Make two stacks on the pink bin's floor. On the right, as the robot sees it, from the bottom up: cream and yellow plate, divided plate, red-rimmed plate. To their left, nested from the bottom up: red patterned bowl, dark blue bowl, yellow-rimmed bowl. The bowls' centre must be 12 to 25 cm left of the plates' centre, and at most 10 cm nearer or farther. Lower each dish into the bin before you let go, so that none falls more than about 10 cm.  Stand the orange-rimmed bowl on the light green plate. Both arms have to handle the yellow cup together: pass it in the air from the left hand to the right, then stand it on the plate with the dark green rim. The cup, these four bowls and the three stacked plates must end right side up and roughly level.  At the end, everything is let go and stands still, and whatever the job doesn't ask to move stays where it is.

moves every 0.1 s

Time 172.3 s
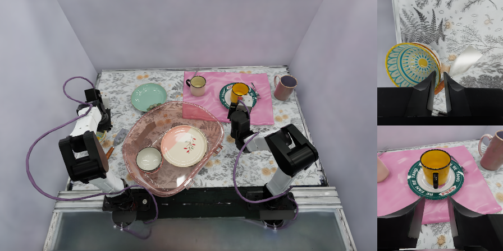C560 R556713398521515597598499479042 L395720371474590535596520519010

L500500500500499500485
L501502498
L501502498
L501501498
L501486498
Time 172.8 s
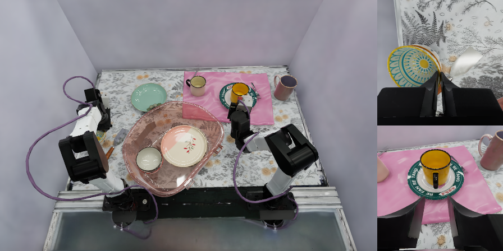C560 R556713398521515597598499479042 L395720372474590535596521518003

L501471498
L501457498
L499445502
L497454504502500502498
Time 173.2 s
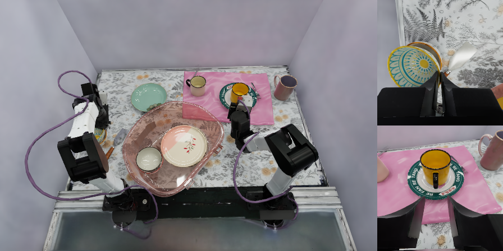C560 R556713398521515597598499479042 L396711371477591533596518519003

L497469502502501503498
L498483499
L498488499
L497486503502501503498
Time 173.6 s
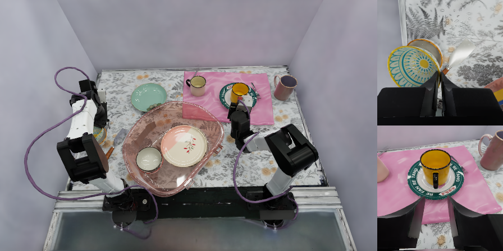C560 R556713398521515597598499479042 L396709370477592531597518519003

L496486505503501503498
L496486506504501503498
L495487506504501503498
L496491504503501503498
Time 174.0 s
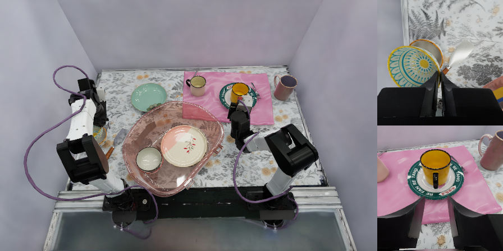C560 R556713398521515597598499479042 L396706371476591533596518519003

L497495503
L497499502
L497501502
L497501502
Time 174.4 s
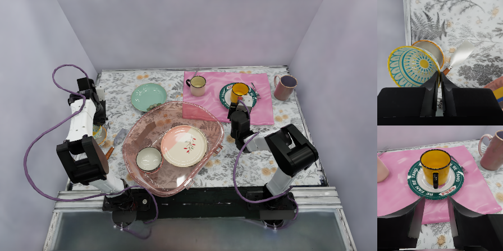C560 R556713398521515597598499479042 L396705371476591534596519519003

L498501502
L499501502
L499501502
L500501502
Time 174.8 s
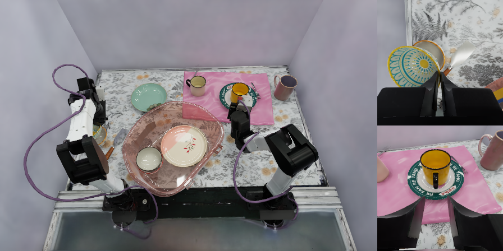C560 R556713398521515597598499479042 L395705371475591534596520519003

hold
hold
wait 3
L511494496500501500498
L522486493501502499498
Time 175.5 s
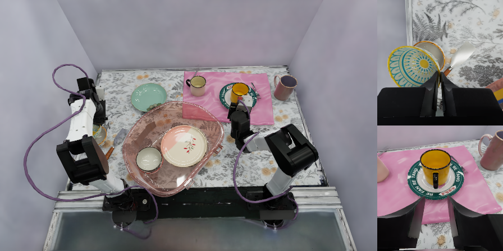C560 R556713398521515597598499479042 L396705371474590535596520518003

L532479489502503499498
L540473485503503499498
L540469482503503499498
L538470480502501499498
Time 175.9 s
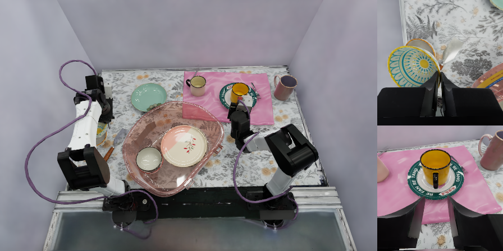C560 R556713398521515597598499479042 L406697370477588540597520513003

L536473479501501498498
L536476478500501498498
L536477477500501498498
L536476477
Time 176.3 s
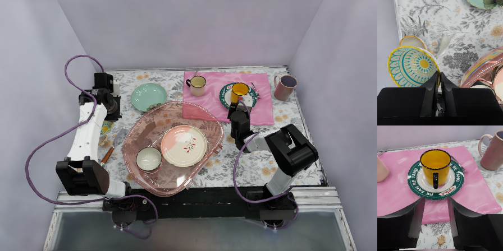C560 R556713398521515597598499479042 L418689367479587544598519509003

L535475477500500499498
L533475476500500499498
L532477475500500500498
L532478474500500500498
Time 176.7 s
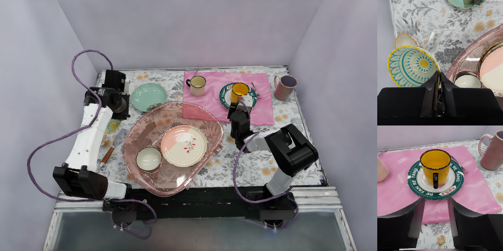C560 R556713398521515597598499479042 L429681364482586548598518505003

L533480475500499500498
L533482476500499499498
L533486476500499499498
L533490477500499499498
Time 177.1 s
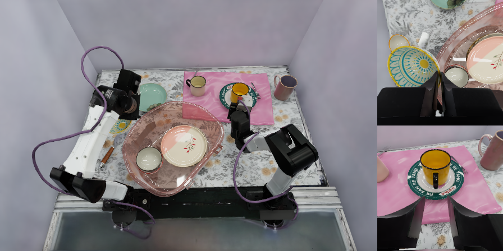C560 R556713398521515597598499479042 L442674359486584552599516501003

L534497477499499499498
L534502478499498499498
L532509477498497500498
L530515477498496501498
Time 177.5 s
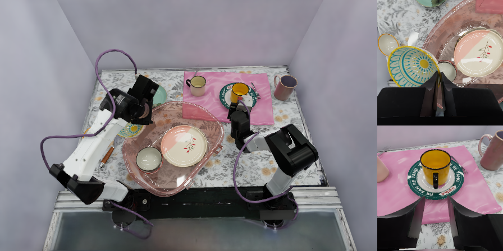C560 R556713398521515597598499479042 L455673354491583555599513497003

L525523475496495502498
L520531474494494503498
L513541471491493505498
L509545470490492506498
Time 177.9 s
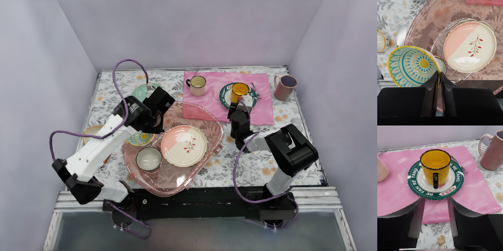C560 R556713398521515597598499479042 L465679347492584553599511497003

L505546471489491507498
L502547473489490508498
L498550477488490510498
L496553480487490511498
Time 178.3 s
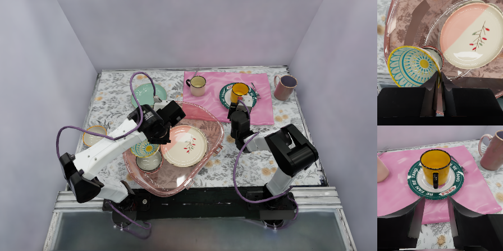C560 R556713398521515597598499479042 L468690340487588545599514501003

L494552485489491510498
L494547488492493508498
L494540490494495506498
L494529490495497505498
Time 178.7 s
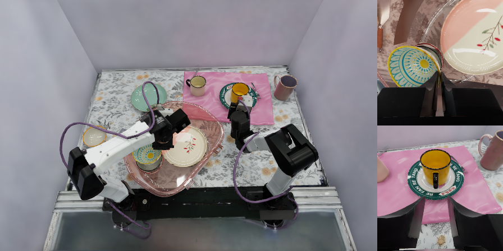C560 R556713398521515597598499479042 L468701339481590540598518507003

L494526491495498505498
L492525490495499506498
L491527489494499506498
L490526488494499507498
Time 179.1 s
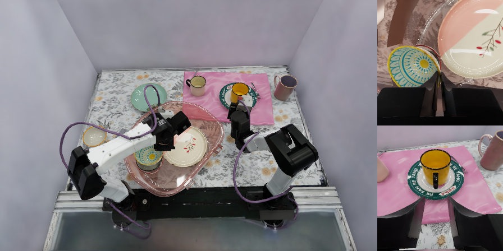C560 R556713398521515597598499479042 L468705340481590540598517507003

L490524488494499506498
L490523488494499506498
L491523489494500506498
L492522490495500506498
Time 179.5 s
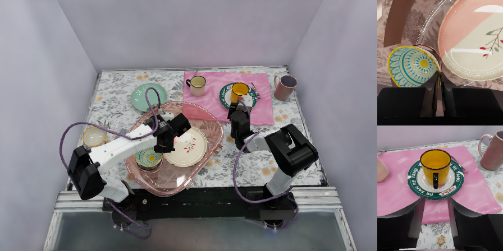C560 R556713398521515597598499479042 L468708339480590539598518507003

L492519490495500505498
L492517490495499505498
L492515489495499505498
L491513489495499505498
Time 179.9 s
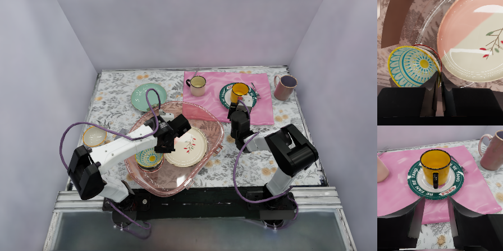C560 R556713398521515597598499479042 L468709339480590540598518507003

L491513489495500506498
L491514489495499506498
L492512490495500505498
L494508493496499504498
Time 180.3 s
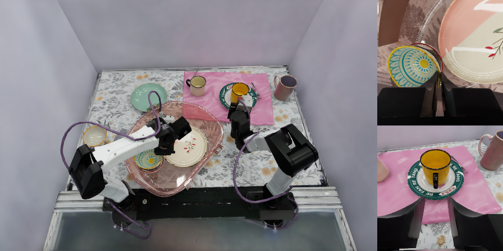C560 R556713398521515597598499479042 L467712338478590537597521507003

L495503495498500502498
L497501496
L497501497
L497501497
L497500497
L498500498
L498500498
L498500498
L498500498
L498500498
hold
L499499499499500500522
L500499499499500500522
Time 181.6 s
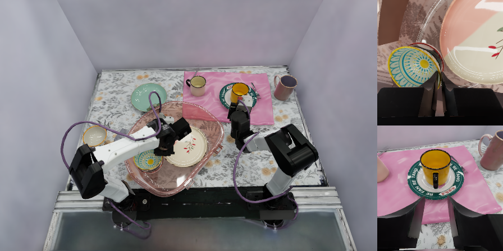C560 R556713398521515597598499479042 L466712337476590536597523507014

L501496500499500500519
L504492502
L508472505502501498500
L512452508504503496500
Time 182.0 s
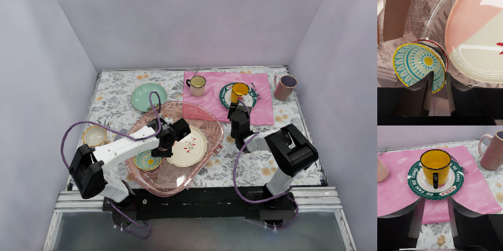C560 R556713398521515597598499479042 L465710336474590534597525506024

L502445514507507494500
L486452516509511495500
L467469514508512497500
L460476517508511497500
